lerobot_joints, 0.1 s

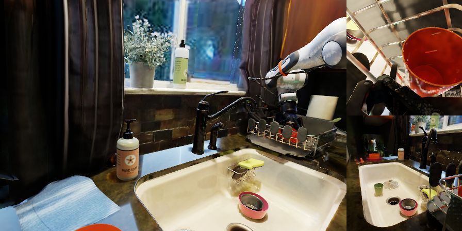R joints -18 44 -28 -75 18 85 155, 482 -352 87, -37 33 -87, -42 -89 -16, 83. Camera 122 614 310, 82 -54 -20, -54 -84 7
{"j1.pos": -17.8, "j2.pos": 44.3, "j3.pos": -27.9, "j4.pos": -74.6, "j5.pos": 18.2, "j6.pos": 85.0, "j7.pos": 154.7, "grip.pos": 94}

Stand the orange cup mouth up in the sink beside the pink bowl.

{"j1.pos": -17.9, "j2.pos": 44.4, "j3.pos": -28.0, "j4.pos": -74.9, "j5.pos": 18.1, "j6.pos": 86.8, "j7.pos": 153.6, "grip.pos": 94}
